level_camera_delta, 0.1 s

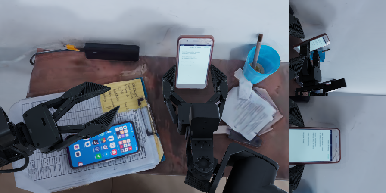R 109 685 307, 2 21 98, 100 -3 -1, 77. L -64 617 200, 89 7 45, 45 0 -89, 40. Camera 775, 0 95 32, 100 0 0

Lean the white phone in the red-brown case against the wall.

R489512518504505504459 L500500500500500500500
